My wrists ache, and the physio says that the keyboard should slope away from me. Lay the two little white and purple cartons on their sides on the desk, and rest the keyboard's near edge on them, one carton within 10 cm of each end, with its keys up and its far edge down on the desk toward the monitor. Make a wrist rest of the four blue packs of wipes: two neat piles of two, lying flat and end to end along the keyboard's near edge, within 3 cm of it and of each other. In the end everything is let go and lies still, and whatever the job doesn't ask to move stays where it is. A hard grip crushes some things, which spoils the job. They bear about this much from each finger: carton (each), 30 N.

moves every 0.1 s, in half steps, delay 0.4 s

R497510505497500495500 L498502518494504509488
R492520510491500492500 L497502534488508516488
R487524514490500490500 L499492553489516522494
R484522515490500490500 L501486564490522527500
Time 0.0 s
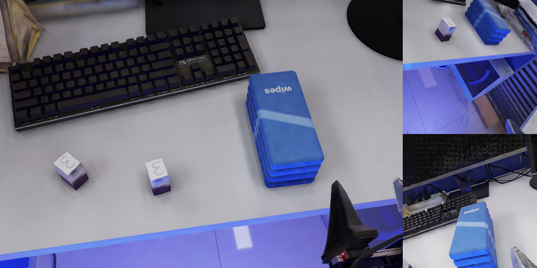C557 R545610304476501597592532522086 L458623266555533577579449465086

R484524517490500490500 L499490569487522530500
R484524519488500487500 L500496567487522532500
R481522521488500487500 L497502563483522533500
R481522522488500487500 L495506560480522535500
R481524521488498487500 L493508560478520534500
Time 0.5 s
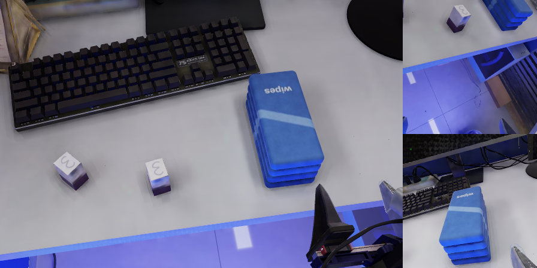C557 R543618306478514596595523519086 L457625277553552566584458466075

R481524521488498489500 L489510559478520534500
R481526521490500490500 L489508559478520534500
R483528521490500490500 L488508557476520536500
R486528519492500490500 L488510557476520536500
R486528517494500490500 L489510553476520536500
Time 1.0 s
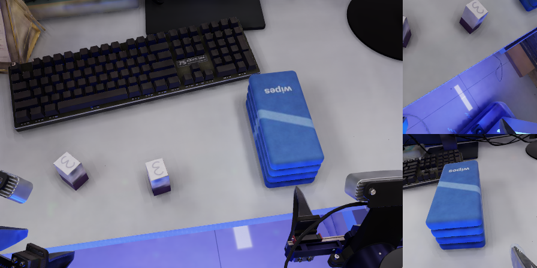C557 R540628310481530593598512516086 L456625294546574549587474458075

R486530515493500492500 L489514553476518534500
R488528516495500495500 L488518548477518532500
R492514510 L490516527481512522500
R492508509502500500500 L492516517484510517500
R492508509500500498500 L493512521486510515500
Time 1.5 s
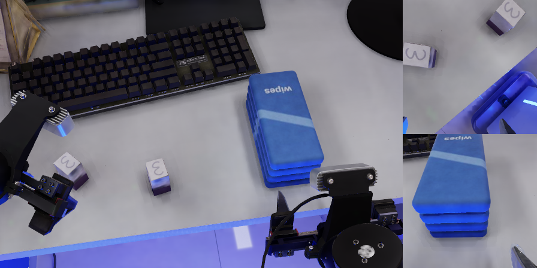C557 R537638314485543589599502516086 L454626311528591529585490449075

R494510507 L493516523488508516500
R494506507 L493514515489508514500
R497502505502502500500 L495506505492506509500
R499502504 L495504503492504507500
R499502504 L497504505492504507500
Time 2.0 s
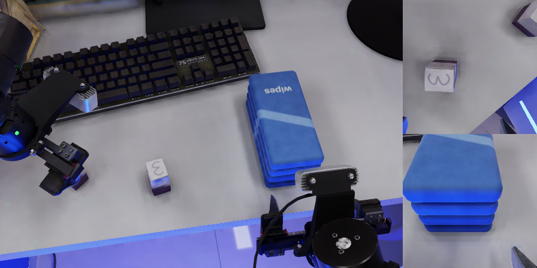C557 R536644315486547587599498516086 L453630321515597517582497442075

R499502504500502500500 L497508505492504507500
R499502504 L497508503492506509500
R499504504 L497504505494506507500
R499504504500502500500 L497504503494504507500
R499498504 L498502498495502505500
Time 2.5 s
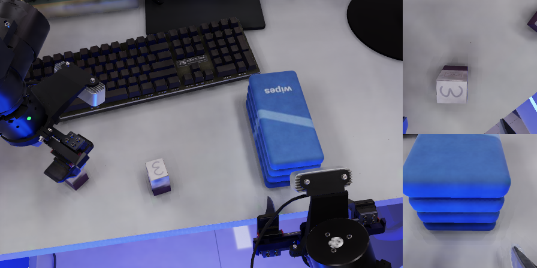C557 R535646316487547587599498516086 L452632325509599512580500440075

R499494504 L497500493
R501494504 L500498492
R502496502 L499498494
L499500494
L499498494
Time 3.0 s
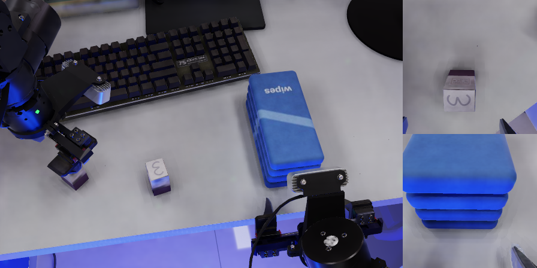C557 R535648316487549586599497516086 L451634327505599509578502438075

L499498496
hold
hold
hold
R497506516 L502514502500500500494
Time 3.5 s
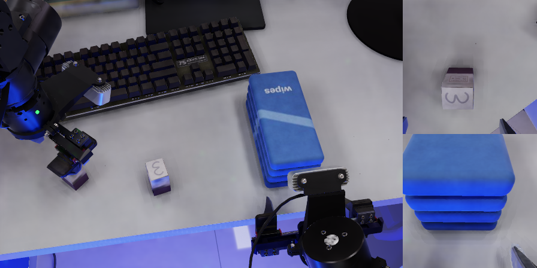C557 R535647317488548587599497516086 L451633326505600508578502438075

R495514532 L505526505500498500494
R490516545 L507542508500498500488
R488514548 L509550508500496498488
R488510547 L507544508502496498488
R488508545 L505536507502498498488
R489506541 L505526507502500498491
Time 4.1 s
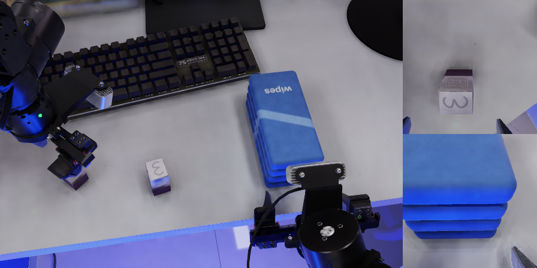C557 R535649320489548587599497514086 L452637326504600507578501437068

R490506537 L503522505
R493506521500498498494 L501512504502498498488
R494504507500498498494 L502504502500498498494
R498502500500498498488 L502500502500498498488
R498502500500498500488 L502500502500500500488
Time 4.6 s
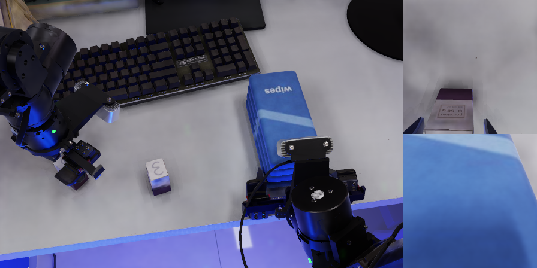C557 R534651331489548587599498514086 L452645327504600507579501438048

R498502500500498500488 L502500500500500500488
R498502500500498500488 L500500500500500500492
R498502500498498500494 L500500500500500500494
R498502500498498500494 L500500500500500500494
R518500504498496500494 L498484502509494498504
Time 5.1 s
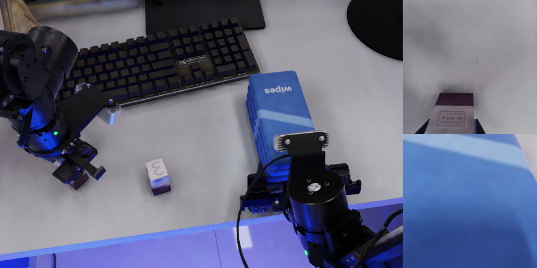C557 R533652333489547587599497514076 L453646328504600508579501438032

R535500510498496500504 L495466503517488496500
R554500514 L492460509528480492500
R572498518500500498500 L488464520537476490500
R584498518 L484478525539474490500
R584498518503502497500 L484486525539474490500
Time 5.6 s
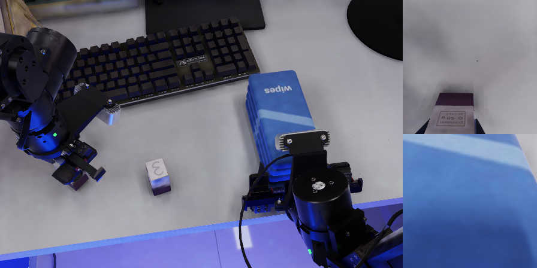C557 R534652334486548587599498517076 L452646327505599510580502440032

R578498519 L484488525541472490500
R576498518503500497500 L484486527543472491500
R564500516 L485486530543474491500
R556500514 L485484530543474491500
R535500510 L483482529543472491500
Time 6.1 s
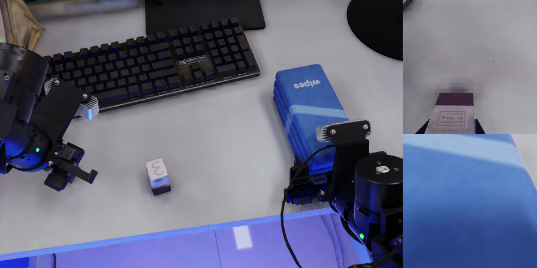C557 R549652337482548586598499521076 L449642328507594534589509456032

R522500505 L483480529543472489500
R514500503501504496514 L483480529543474489500
R514500503501504496511 L484478527543474489500
R516492485500504498507 L484478527545472489500
R513484468 L484476525545472489500
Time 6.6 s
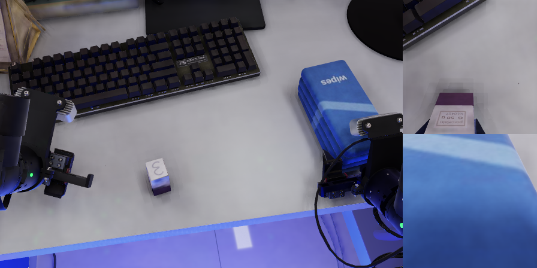C557 R559652340480548586597499523076 L446643330503581559597512478032

R513480458 L485478523541476490500
R510482461 L485482521532480493500
R508488465 L488486516526484495500
R504492470 L491486514521486496500
R502498480 L494488511515490497500
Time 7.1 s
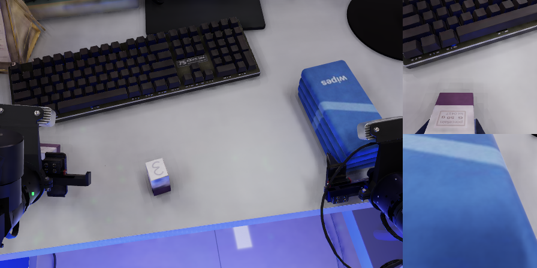C557 R561649336482547587598498522086 L442643333494561579600509500032

R501500484 L494488509513492497500
R499498484 L494490507513494497500
R499496484 L494492507513494497500
R499496484 L494490509513492499500
R500498482 L494490509513492499500
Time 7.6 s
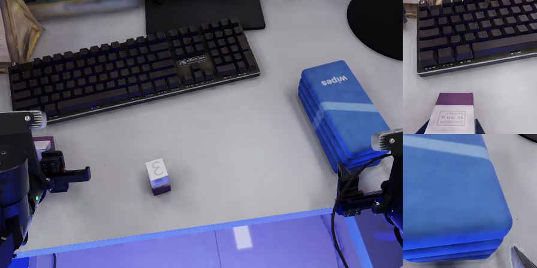C557 R563646330483547587598497520086 L440642335488550586599505511032

R499500484 L494490507513492499500
R498502489 L495490505511494498500
R497504493 L497490505509496498500
R497504495 L497490505506498499500
R497502497 L497492503
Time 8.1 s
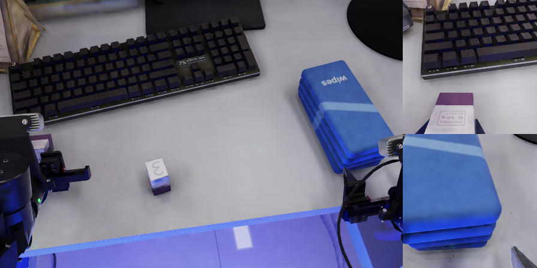C557 R564644327484547587598497520086 L439642335485545588599503515032

R497502497 L497492503
R497502497 L497492503
L498496502
hold
hold
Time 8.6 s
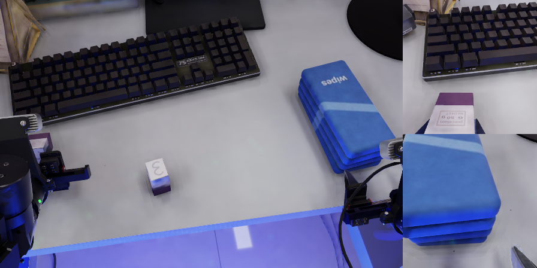C557 R564644326484547587598497520086 L439642336485543589599502516032

hold
hold
R482492496493508503495 L497512514500502500509
R467484491486516507495 L496524528
R456478486477528511495 L501528525
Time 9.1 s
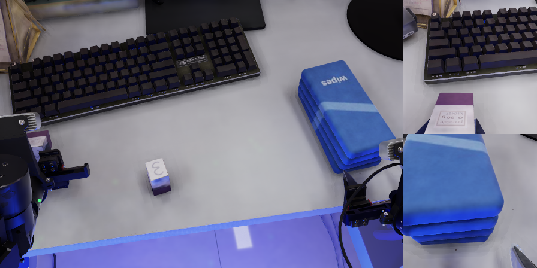C557 R564645326483547586598498521086 L439641336484541590599502517031

R451480479470534514495 L503524515500506498500
R450480475468538516495 L505518507
R450482475468540514500 L505520503
R449482479468540514500 L505524495
R451482481470540514500 L506530489
R450486487470540514500 L504528489494504501500
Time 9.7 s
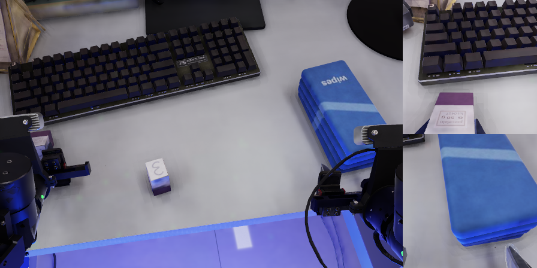C557 R552638324489557581599506509078 L438646340485541590599501516032

R447488491473540513500 L504524489491504502500
R446492496473540513500 L506518493494502501500
R445492500473540513500 L506518493494502501500
R444494502473538513500 L506516493494502501500
R441494500473536513500 L504516493494504501500
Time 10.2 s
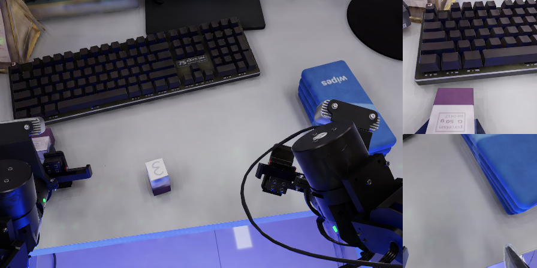C557 R535633320500575567597517481076 L438648340485539591599500516032

R439496497471536512500 L504514493494504501500
R439496499471536512500 L503512495494502501500
R439496497471536512500 L503508497
R439494497471534512500
R440494495471534512500
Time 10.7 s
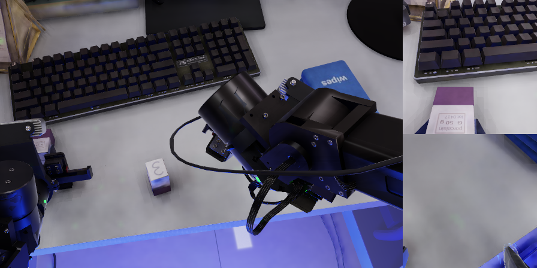C557 R519630322506588548585520452076 L438649340485539591599501516032

R440494495471534510500
R442504496469534510500
R446510494471532510500
R471510492480522506500
R479510493483518504500
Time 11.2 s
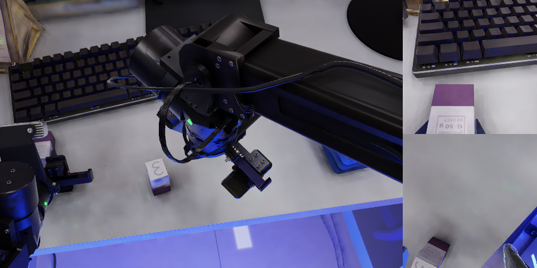C557 R502629325504596526567517428076 L438650339485541590599502515032

R476510497485518503500
R476516497485518503500
R483512494487516501500
R489506496492510500500
R493504496492508500500
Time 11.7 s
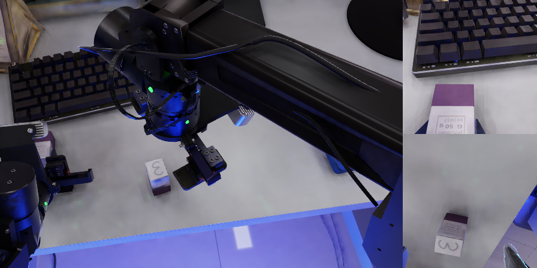C557 R490631325499600509551508415076 L438650339485541590599502515032

R493506496492508500500
R493508496492508500500
R493506496492508500500
R493506496492510500500
R497504497494508499500
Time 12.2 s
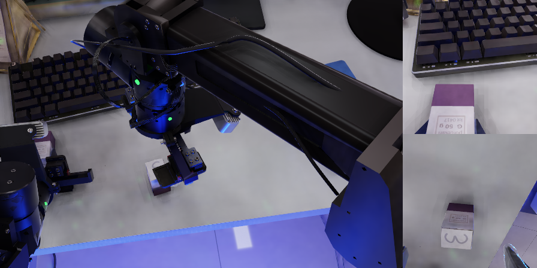C557 R485633326495600502543504410076 L438650339485541590599502515032

R501502496497504497500
R505500497
R505500495
R505500495
R505500497
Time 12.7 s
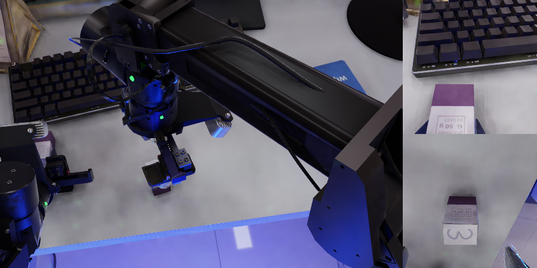C557 R482634326493600498539500408076 L438650339485541590599502515032

R505500497
hold
hold
hold
R500518500500500500494
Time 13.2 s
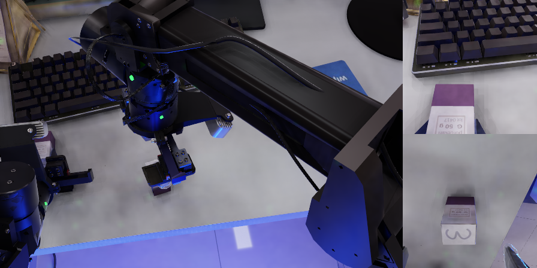C557 R483634326494600497538499408076 L438650339485541590599502515032

R498536500500502500494
R493544503502502500488
R491542504503502503488
R491534504503500503488
R493524505503500503488
R493510505503500503488
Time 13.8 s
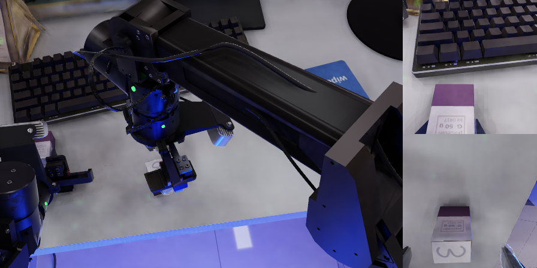C557 R483640325496600495537497407069 L438650339485541590599502515032

R497502503502500502488
R497498503502500502488
R497498503502500500488
R497498503502500500488
R499498504502500502490
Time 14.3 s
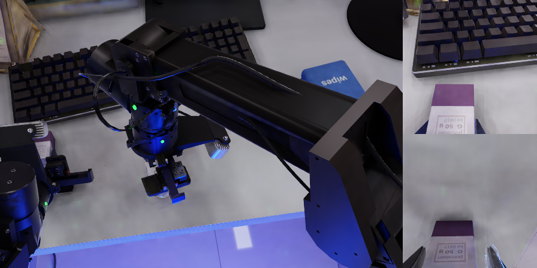C557 R483646325495600496537498407046 L438650339485541590599502515032

R500498502500500502493
R498498502500500500494
R500500502500500500494
R507488506507492495504
R514476511512484492500
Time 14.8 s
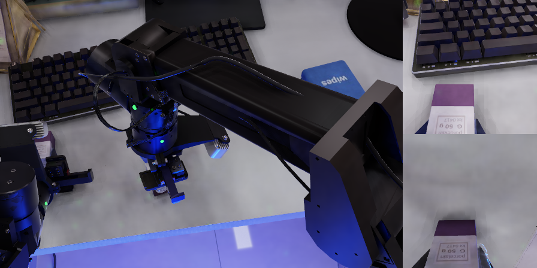C557 R482646325495600497537499407032 L438650339485541590599502515032

R520466521521476486500
R523458527528472486500
R527470535530468484500
R531484537530468484500
R530494539530468482500
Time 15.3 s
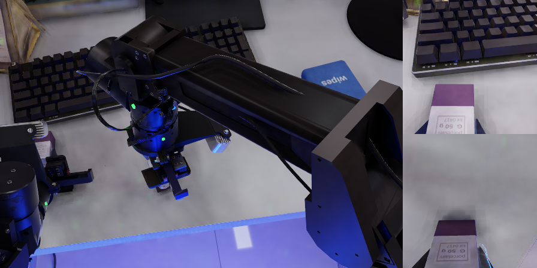C557 R484645327498600501542502409032 L438650339485541590599502515032

R528492541532468484500
R527490545534468485500
R527488547534468485500
R527488547534468485500
R525488546532468482500
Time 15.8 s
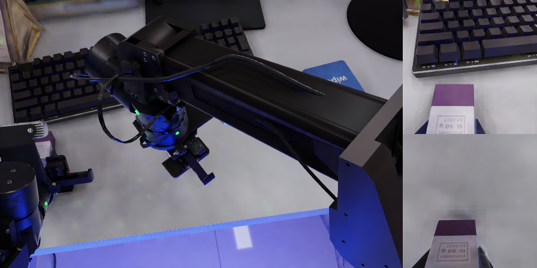C557 R491642333508597522563512423032 L438650339485541590599502515032

R523486546534468483500
R525486546534468485500
R525484546534468485500
R522482548534470485500
R520482547536470483500
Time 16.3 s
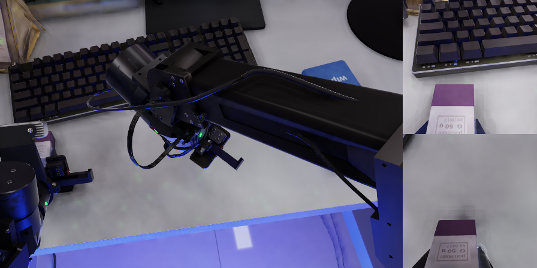C557 R498642340511589545582517445031 L438650339485541590599502515032

R522482548536468483500
R522480548536468485500
R522478548536470485500
R519480547536470485500
R517484545534470485500
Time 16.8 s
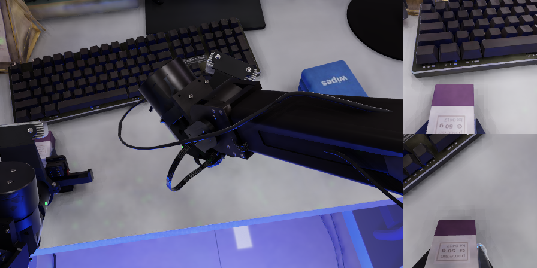C557 R505643348508575565595515471031 L438650339485541590599502515032

R507484532524478491500
R502484529522480494500
R501490525519482496500
R503494523519484496500
R504496521517486496500
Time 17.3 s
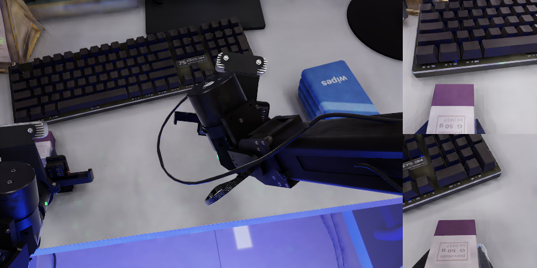C557 R512644356500559581600506496031 L438650339485541590599502515032

R499492516513488499500
R499492514511490498500
R501494515513490497500
R502498517513488497500
R501496515513490497500
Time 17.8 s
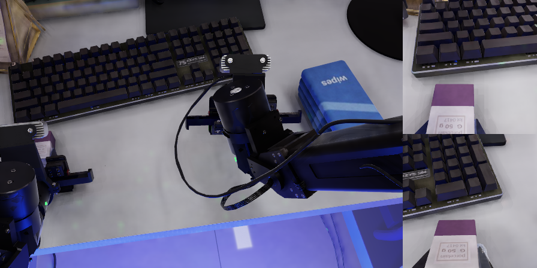C557 R515644360493550586600501508031 L438650339485541590599502515032

R496492511510492500500
R492490507506496501500
R495490505
R495492505
R495492505
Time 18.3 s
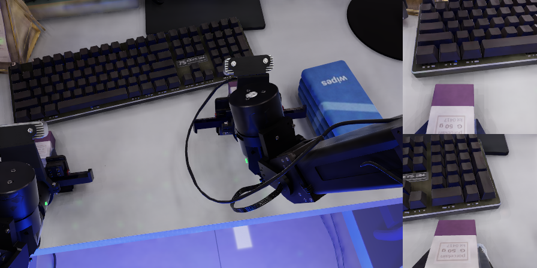C557 R516645362489545588599496514031 L438650339485541590599502515032

R495492505
R497494503
hold
hold
hold
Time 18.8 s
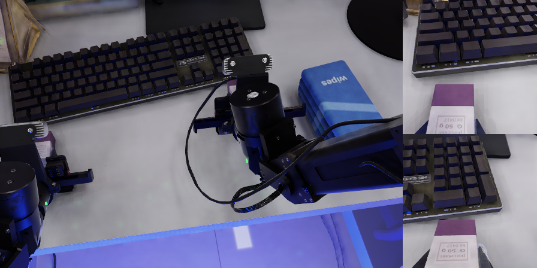C557 R516645363488544589599496515031 L438650339485541590599502515032

R496508507500500500509
R493518513
R496514509
R499512506
R499512506
R499516506
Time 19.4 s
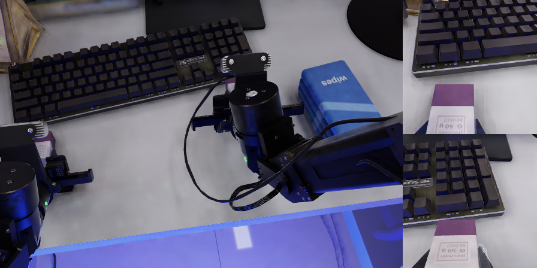C557 R515645364487543589599497516032 L438650339485541590599502515032

R499514506
R500512502
R503516495
R504518493
R504518493
